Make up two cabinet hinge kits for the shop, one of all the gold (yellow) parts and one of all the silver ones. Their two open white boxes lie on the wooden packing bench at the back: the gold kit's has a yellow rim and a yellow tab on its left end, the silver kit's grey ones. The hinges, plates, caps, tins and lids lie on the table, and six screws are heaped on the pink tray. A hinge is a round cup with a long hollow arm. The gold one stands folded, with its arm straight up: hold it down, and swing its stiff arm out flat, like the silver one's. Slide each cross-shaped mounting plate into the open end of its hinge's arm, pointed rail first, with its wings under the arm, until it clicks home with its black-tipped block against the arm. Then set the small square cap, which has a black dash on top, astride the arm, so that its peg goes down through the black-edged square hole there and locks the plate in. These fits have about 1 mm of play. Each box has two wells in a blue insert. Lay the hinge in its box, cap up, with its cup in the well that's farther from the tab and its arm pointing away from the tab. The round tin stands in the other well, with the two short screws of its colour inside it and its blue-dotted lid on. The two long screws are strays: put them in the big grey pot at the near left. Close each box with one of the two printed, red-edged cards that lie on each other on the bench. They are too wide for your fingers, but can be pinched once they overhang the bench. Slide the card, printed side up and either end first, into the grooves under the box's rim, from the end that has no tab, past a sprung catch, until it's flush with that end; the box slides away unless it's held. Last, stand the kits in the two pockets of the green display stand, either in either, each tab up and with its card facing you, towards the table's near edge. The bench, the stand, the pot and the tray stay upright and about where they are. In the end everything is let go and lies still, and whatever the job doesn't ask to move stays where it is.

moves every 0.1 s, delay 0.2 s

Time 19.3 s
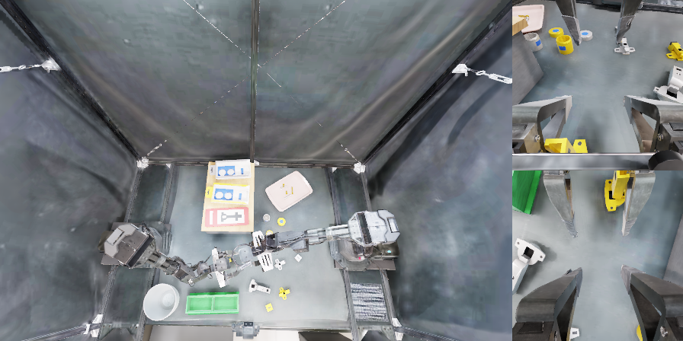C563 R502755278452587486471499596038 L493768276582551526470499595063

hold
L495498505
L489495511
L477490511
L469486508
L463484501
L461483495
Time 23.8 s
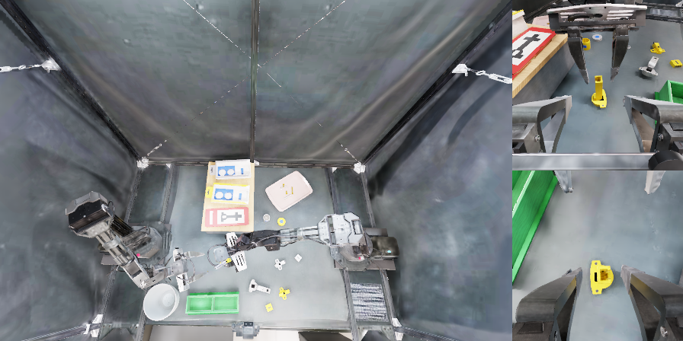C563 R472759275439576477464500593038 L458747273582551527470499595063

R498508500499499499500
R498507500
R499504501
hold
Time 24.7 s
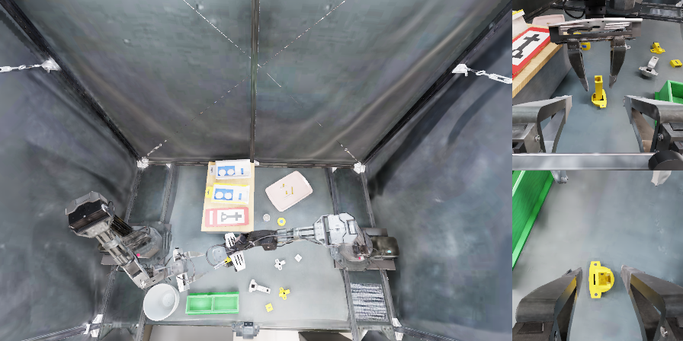C563 R471763275441577475463501593038 L458747273582551526470499595063

R500500500500500500477
R500500500500500500487
R500500500500500500487
R500500500500500500487
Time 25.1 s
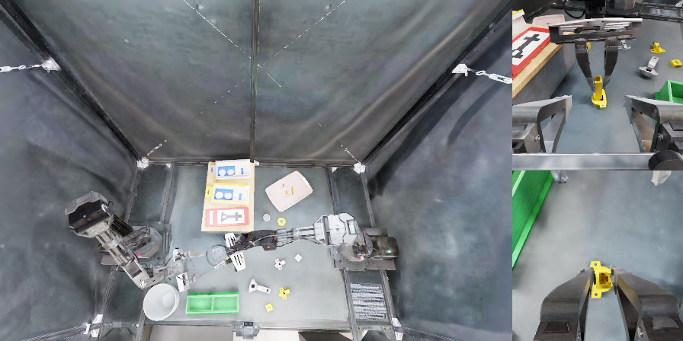C563 R471763275441577475463501593014 L458747273582551526470499595063

R504494501
R509488501
R514486501500506500490
R516485501501511500490
R514487500501516501490
R513490495501518501490
R512491495502518502490
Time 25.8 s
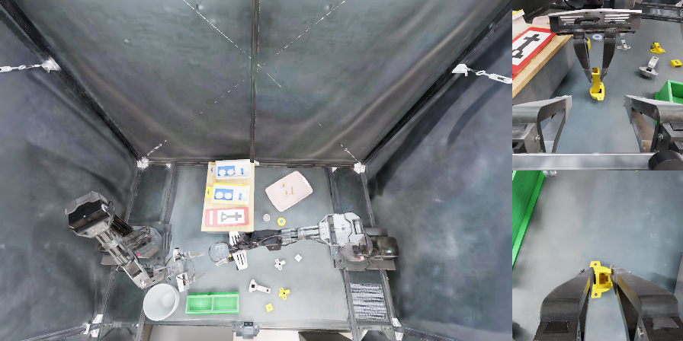C563 R475760278440578482474502597014 L458747273582551526470499595063

R512493495503518502490
R512493497504518502490
R512493498504517502490
R512493499504517501490
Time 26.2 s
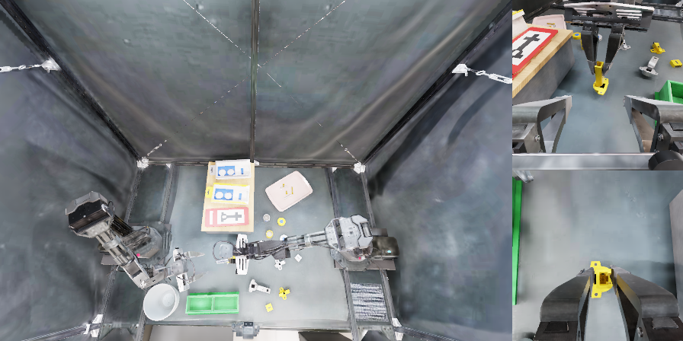C563 R478759278437578499503504600013 L458747273582551526470499595063

R513494499504517500490
R513495500504518500490
R512494499503519501490
R511494498503519501490
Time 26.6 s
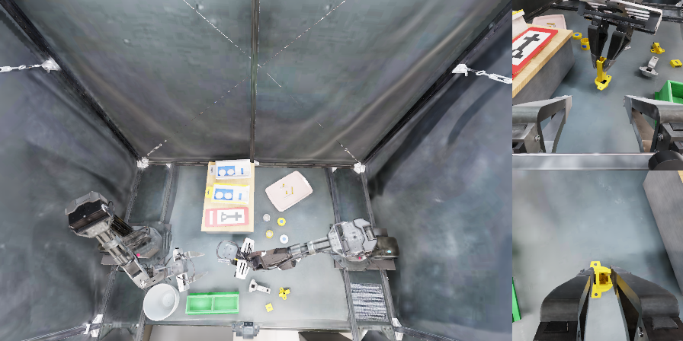C563 R482759278440578517529502596014 L458747273582551526470499595063

R510494499503519501490
R510497498503519500490
R510500498502520500490
R510501499502520500490
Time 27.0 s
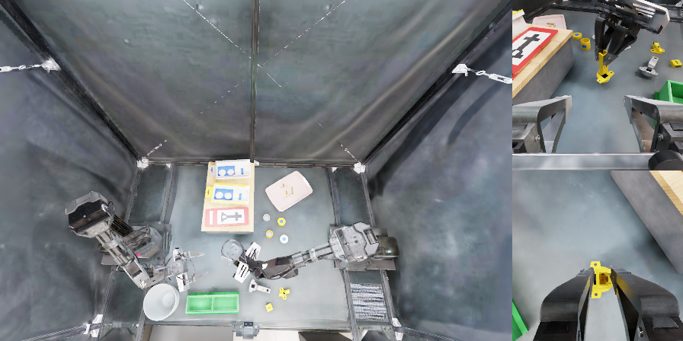C563 R486758279446577534553501585014 L458747273582551526470499595063

R510501499502520500490
R510501499502520500490
R510502499502521500490
R510502499502521500490
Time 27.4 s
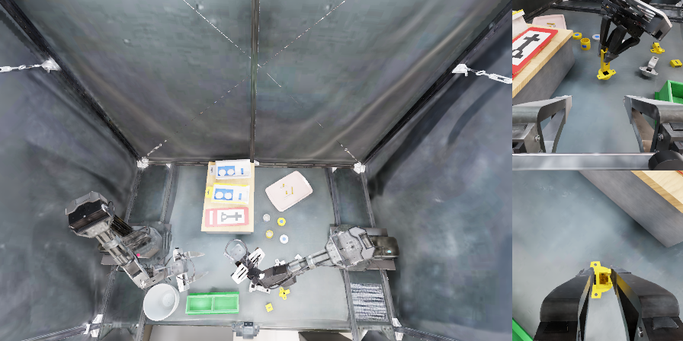C563 R490758279457577547574500567014 L458747273582551526470499595063

R509504499502520499490
R506502498502513499490
R505502498502512500490
R506503498502514500490
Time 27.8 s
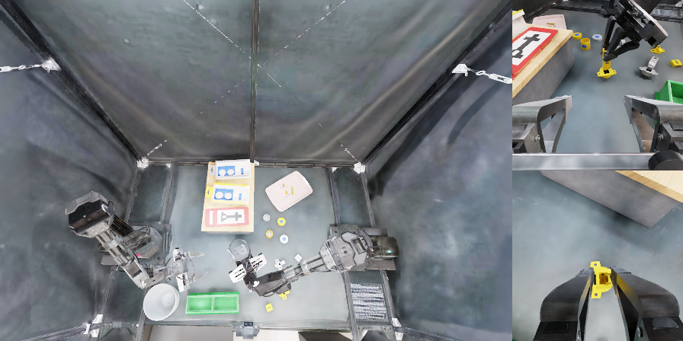C563 R492760279471577557589499546014 L458747273582551526470499595063

R505503498502514500490
R504503499502512500490
R502501498502508500490
R501500498502505501490
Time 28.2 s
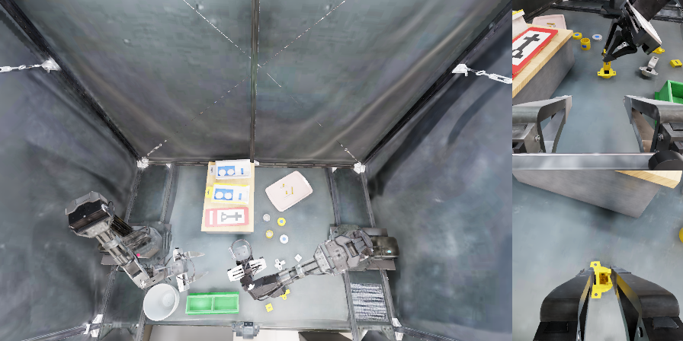C563 R494761280482577561595499530014 L458747273582551526470499595063

R501499498
R501498498
R500498498
R500498498
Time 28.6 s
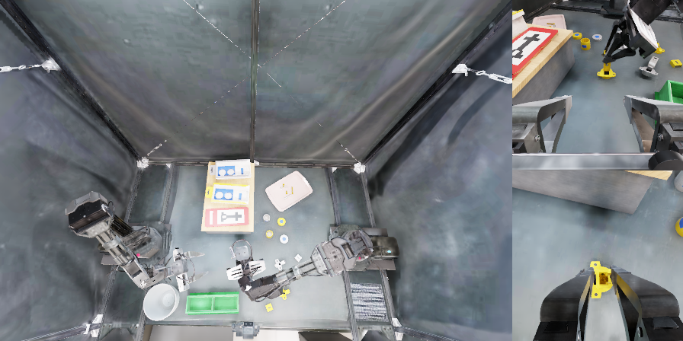C563 R494762280486577563597499524014 L458747273582551526470499595063

R500498498
R500498499
hold
hold
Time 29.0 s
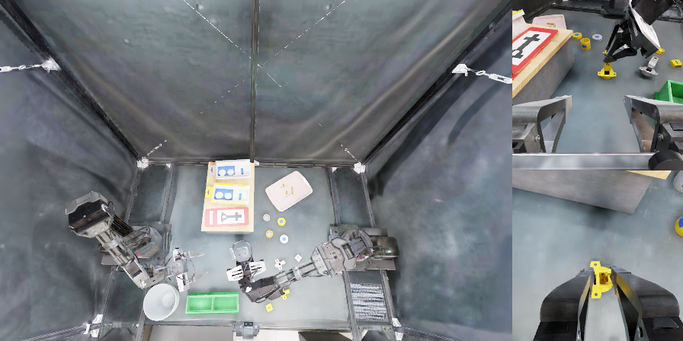C563 R494762279485576563597499524014 L458747273582551526470499595063

hold
hold
R500500500500500500527
R500500501500500500527
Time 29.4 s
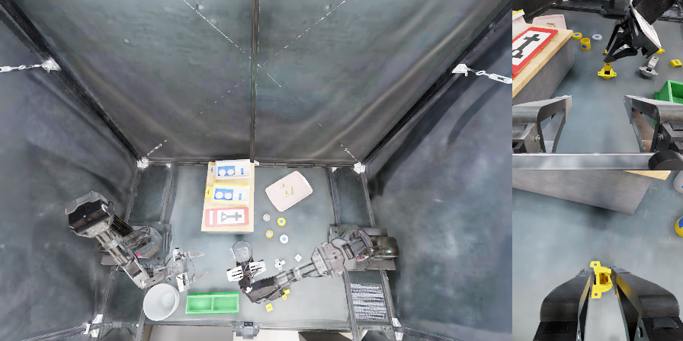C563 R494762279485576564597499524014 L458747273582551526470499595063

R500500500500500500520
hold
hold
hold
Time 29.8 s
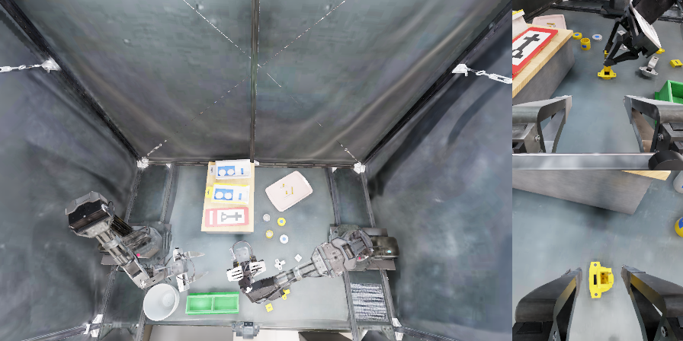C563 R494762279485576564597499524038 L458747273582551526470499595063

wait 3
R500492500499500501500
R500485500498500502500
R500482500497498502500
R500481500496496501500
R501487501495492497500
R502492502494489494500
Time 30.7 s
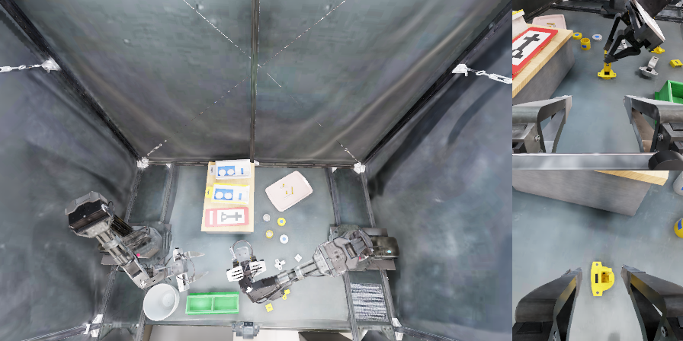C563 R494759278483576562597501525038 L458747273582551526470499595063

R502494504492486492500
R502494505491484492500
R501494504491483493500
R502494503491483494500
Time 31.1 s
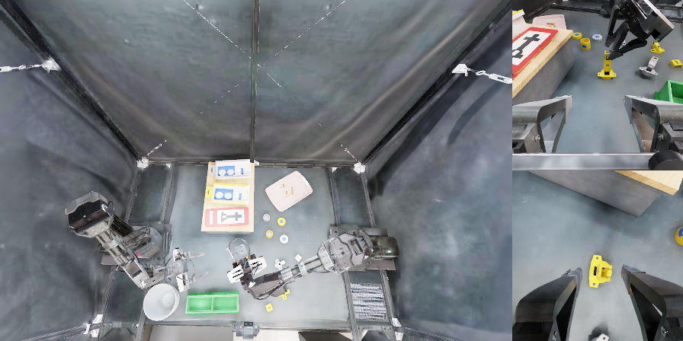C563 R494756277480582554591495541038 L458747273582551526470499595063

R502495502492482495500
R502494502492481495500
R502494503492481496500
R503494503492481497500
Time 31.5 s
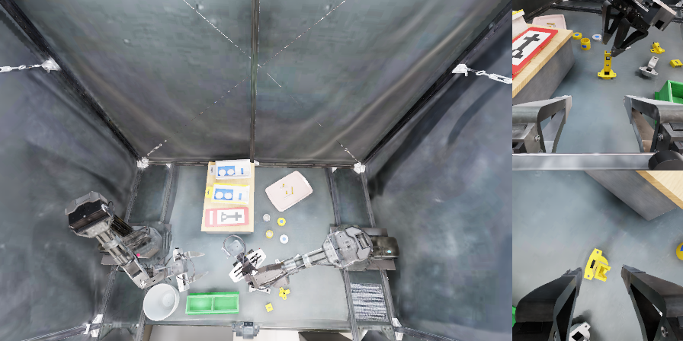C563 R495755277477589540578492562038 L458747273582551526470499595063

R503495502493481499500
R503495502493481500500
R503496501494480500500
R504495502494480501500
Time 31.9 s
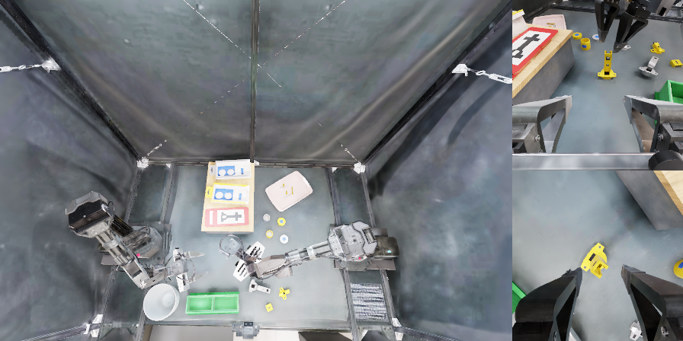C563 R495754277472592526559494581038 L458747273582551526470499595063

R504496502495481502500 L506501501500497500500
R504496501495481503500 L512500503500495500500
R504498501496481504500 L524506503501495499500
R504498501496482504500 L533512503502497498500
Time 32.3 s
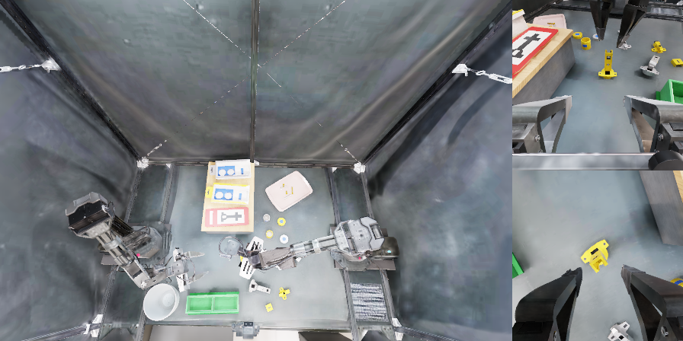C563 R497753277467594513535499594038 L458748273582551528469498595063

R503499502497488503500 L528511501502498498500
R502500502498490504500 L529513501501501498500
R502500501498489504500 L532516500500503498500
R502501501498488504500 L534518502500503499500
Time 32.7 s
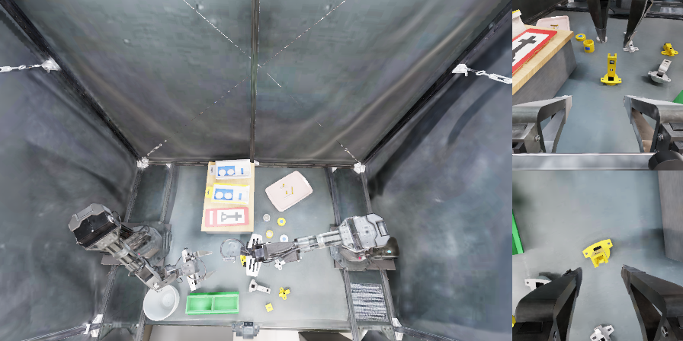C563 R498753277462593503514502599038 L467752275581549532466494594063

R502501502499489505500 L533518502498503499500
R501501502499490505500 L531516501497503499500
R501500501499492504500 L527513501497503500500
R501501502499494503500 L523510501498503500500
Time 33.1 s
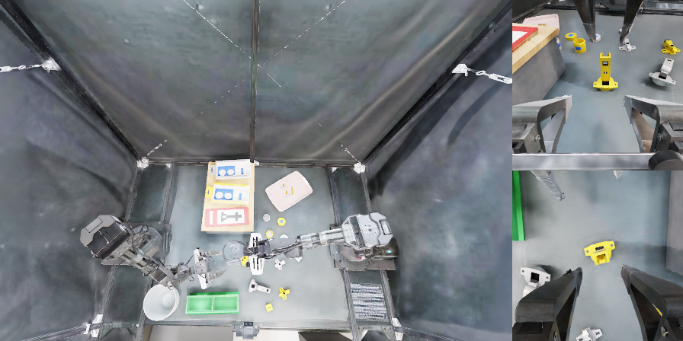C563 R499753277458591497497502600038 L477760276582549529470495595063

R500500502499496503500 L518507501
R500501503499495503500 L516505501498501499500
R501501502499495503500 L514503500497500499500
R500501502499496503500 L512501500497500498500
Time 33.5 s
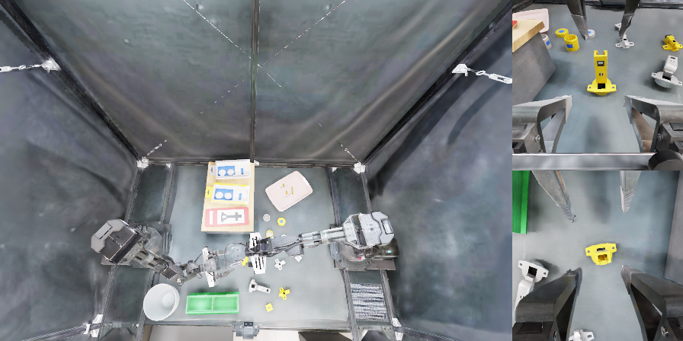C563 R499754277456590493487501599038 L483765276583551525474495596063

R500500503500496504500 L512500501497500498500
R500501502500496504500 L511500501
R501501502499496503500 L511500502
R501501502499497502500 L510500501
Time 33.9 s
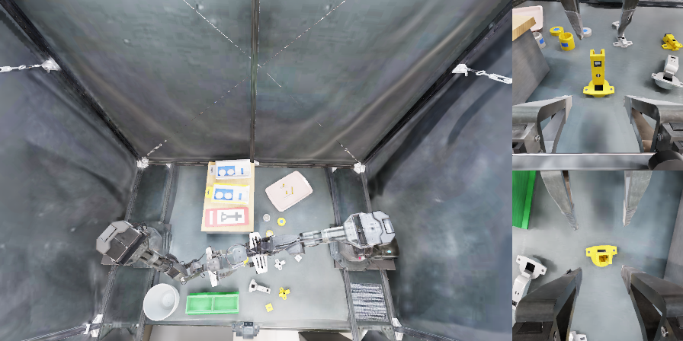C563 R499754277454588491479499598038 L486767276583551523475497597063

R500500503 L508498501
R500500503 L506496500
R500500502 L505495500
R500500503 L505495500
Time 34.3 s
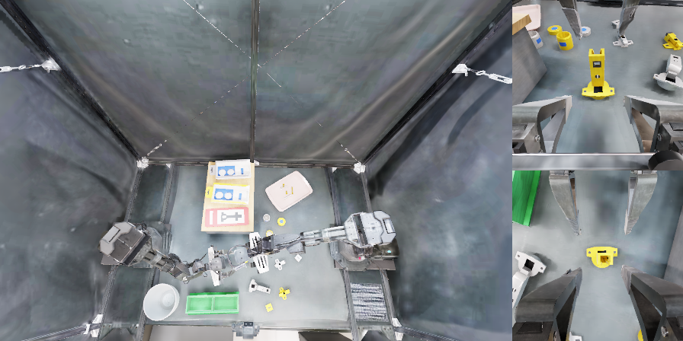C563 R499754277452587489474498597038 L488768277583551522476497597063

R500500503 L504495501
R500500503 L504495501
L504495500
L502496500
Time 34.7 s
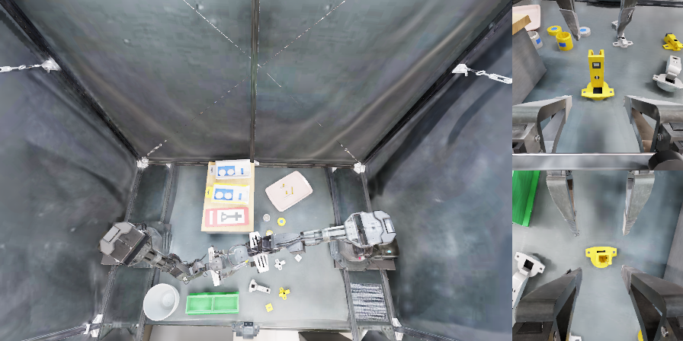C563 R499755278452587488475499597038 L488768276583551522475497597063

L501498500
hold
hold
hold
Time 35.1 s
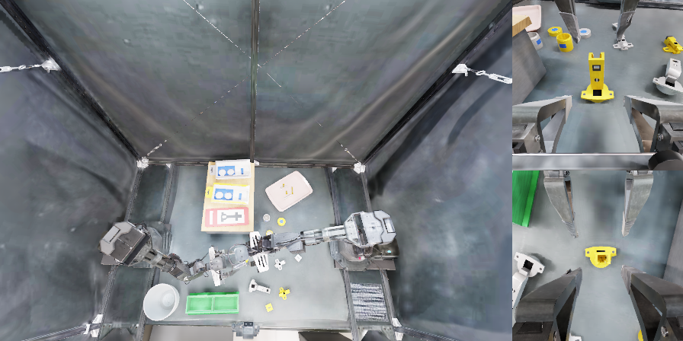C563 R499755278452587488476500597038 L489767277583551523475498597063

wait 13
R498502499 L501503501500501501500
R497504499 L502505500
R493508498500500499500 L504510502
R491512497 L505514502
R491512497500499498500 L505515502
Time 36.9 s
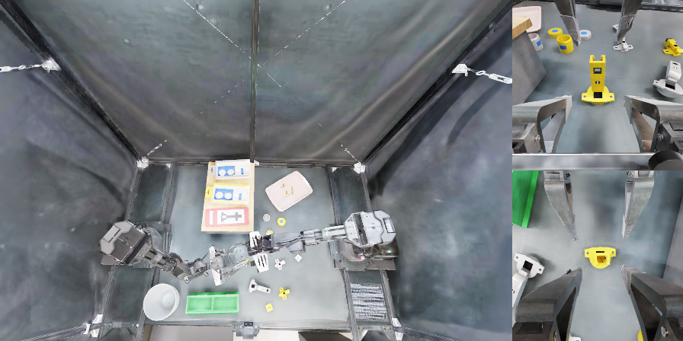C563 R498755278452587488476499597038 L490767277584550522475499597063

R492510497 L505513502
R493510497 L505511501
R493510497500499498500 L505511502
R493510497 L505511502
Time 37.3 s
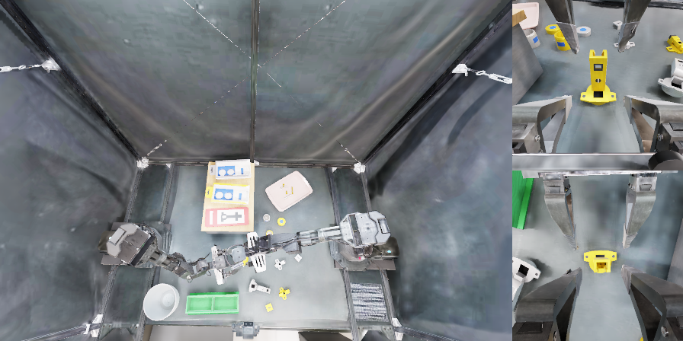C563 R497758278453588488475500597038 L491770278584550522475499597063

R494510498 L505510502
R495508498 L504509501500499501500
R495505498 L502507500
R496503498 L500506500
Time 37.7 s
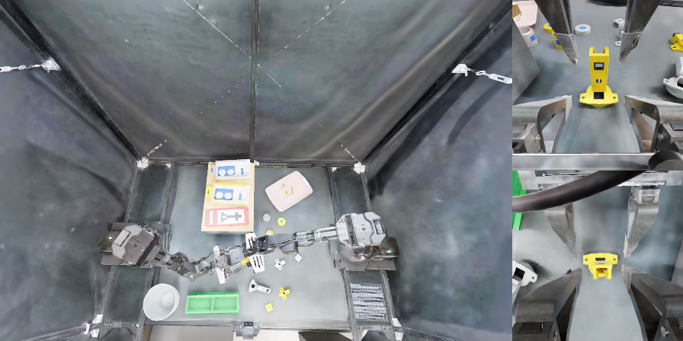C563 R496761277455588488474500597038 L493772278583551522475499597063

R497503498 L499505500
R497502498 L499505500
R497502498 L499505500
R498502498 L499505500
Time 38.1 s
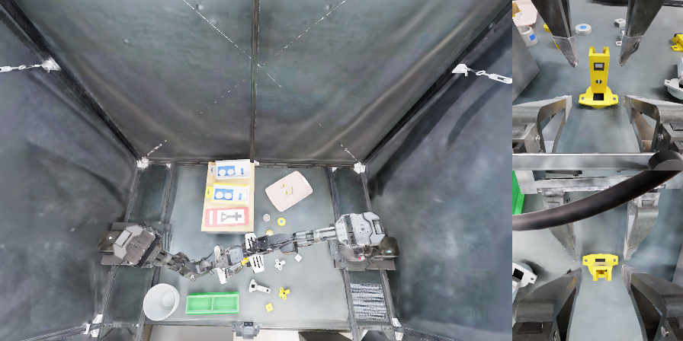C563 R495761277455588488474500597038 L494773278583551522474500597063

R499501498 L500504500
R499501498 L499503500
hold
hold
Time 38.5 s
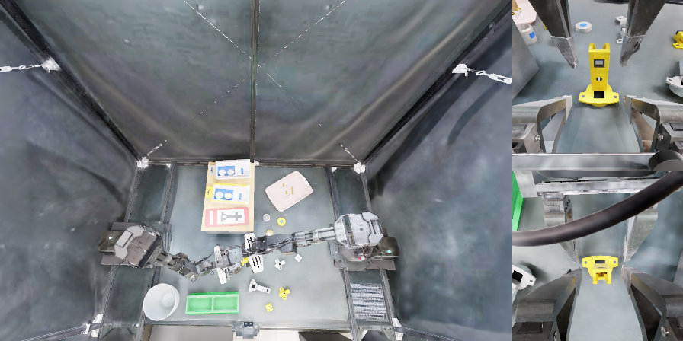C563 R495762277455588488475500597038 L494774278583551523474499597063

hold
L500501499500501500460
L499501500500500500460
L499500500500500500460
L500499500500500500460
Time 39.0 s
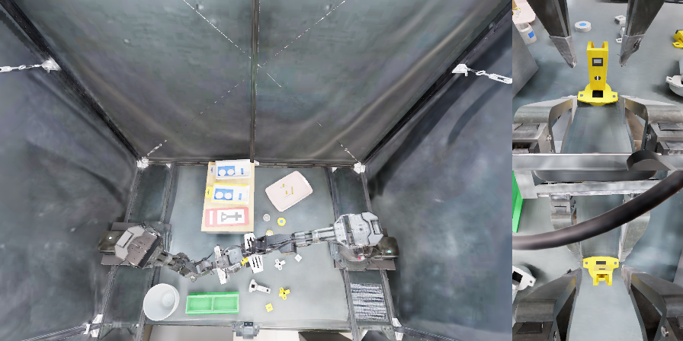C563 R494762277455588488475500597038 L494774278583551522474499597049

L500499500500500500460
R500499500500500499474
R500500500500500499474
R500500500500500500485
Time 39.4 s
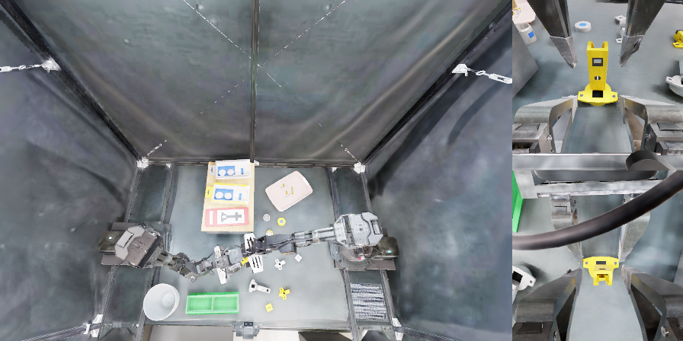C563 R494762277455588488474500597033 L494774278583551522474499597049

R501500500500500500495
R500500500500500500495
R500500500500500500495
R505500502500500500505
R509499503
R513500504
R516499505
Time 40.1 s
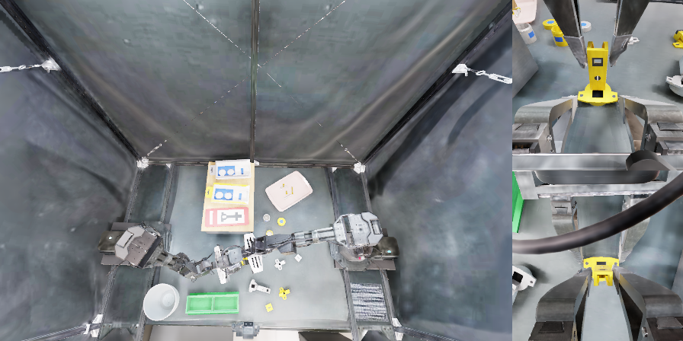C563 R494762277455588488474500597018 L494774278583551522474499597049

R518501506
R518503506
R518505505
R518506505
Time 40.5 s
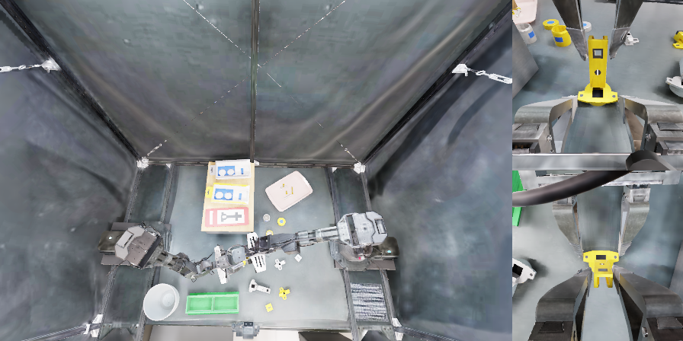C563 R497761278453588488474500597018 L494774278583551522474500597049

R518509505
R518511505
R518512505
R518515505
